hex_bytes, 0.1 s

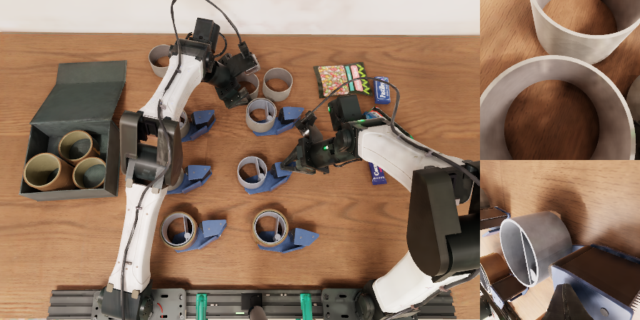R 117 713 238, -72 70 -2, 69 72 3, 0. L 14 742 476, 61 77 17, 35 -7 -94, 90. Camera 777, 1 94 33, 100 -1 0

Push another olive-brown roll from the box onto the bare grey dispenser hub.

8077FD7F98007F97F9FF986B7F077480880180C10F
